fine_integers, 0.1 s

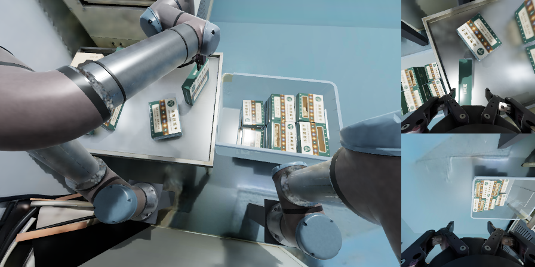R 371 -684 333, 50 -3 -87, 3 100 -1, 88. L 603 158 190, -1 1 -100, 33 95 0, 79. Camera 73 8 766, 34 10 -94, 13 -99 -6
37148,-68363,33331,305,26215,-289,8759,60330,15750,18954,-5182,-30920,-67,7944

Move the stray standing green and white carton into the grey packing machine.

37147,-68365,33332,306,26215,-290,8760,60265,13866,18968,-5249,-30918,47,7882
